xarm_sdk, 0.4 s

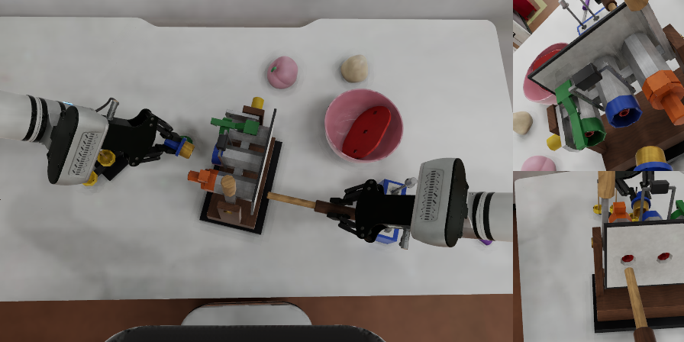R 263 -144 158, 17 69 -71, 97 -24 0, 18. L 375 127 147, 12 -69 -72, -71 44 -55, 17. Camera 149 3 782, 27 -3 -96, -1 -100 3
right.set_servo_cartesian([262.6, -143.9, 157.7, -179.9, -45.0, 76.1])
right.set_gripper_position(258)
left.set_servo_cartesian([375.1, 126.9, 147.3, -142.6, -25.9, -140.2])
left.set_gripper_position(251)

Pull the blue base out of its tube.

right.set_servo_cartesian([262.6, -143.9, 157.6, -179.8, -45.0, 76.2])
right.set_gripper_position(0)
left.set_servo_cartesian([375.1, 146.4, 142.5, -146.4, 10.5, -163.9])
left.set_gripper_position(0)
